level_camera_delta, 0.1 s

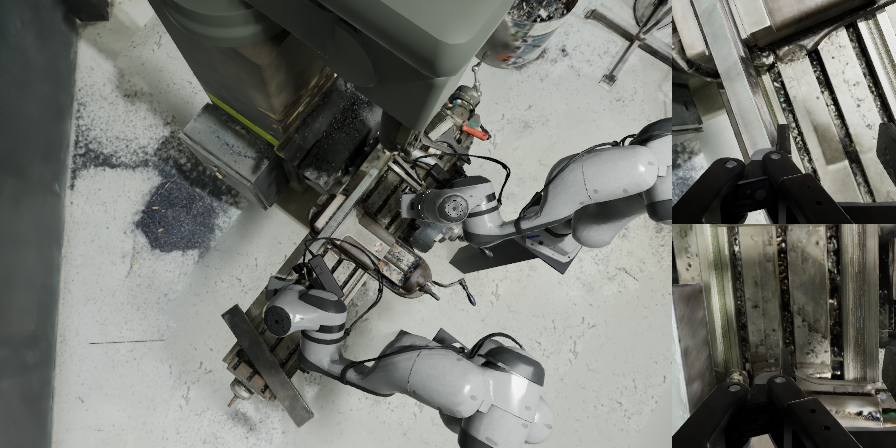R 239 1271 303, -10 96 26, 72 25 -65, 54. L -56 1219 67, 21 92 32, 52 17 -84, 53. Camera 1410, 0 98 18, 100 0 0

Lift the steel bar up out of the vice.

R447515509498492490501 L479527523503479481501
